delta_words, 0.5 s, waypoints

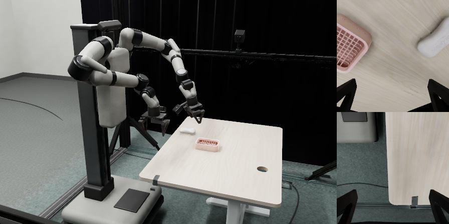R -66 582 1312, 1 100 0, 94 -1 -34, 89. L 147 598 1534, 22 97 8, -35 0 94, 89. Camera 724, 0 34 94, 100 0 0

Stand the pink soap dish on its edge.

L right 53 down 9 near 88 tipaway 6 cw 33 tipright 5 close 1
